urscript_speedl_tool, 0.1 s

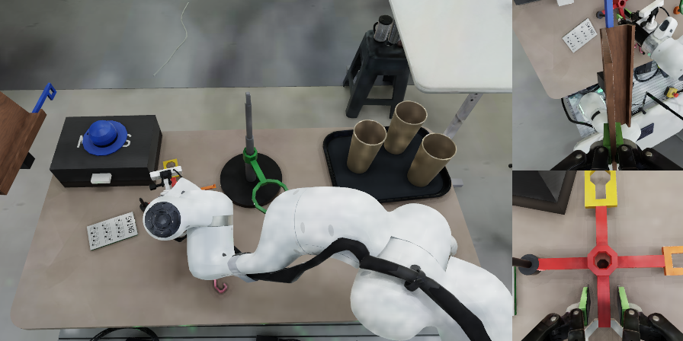R -222 951 471, -12 87 48, 97 0 25, 36. L -516 511 428, 40 87 -30, 90 -44 -8, 6. Camera 982, -1 84 54, 100 1 0

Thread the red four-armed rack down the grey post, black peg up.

speedl(in_tool([0.003, 0.001, 0.001, 0.00, 0.00, 0.00]), a=5) # right
rq_move(150) # right
speedl(in_tool([0.000, 0.000, 0.000, 0.00, 0.00, 0.00]), a=5) # left
rq_move(255) # left
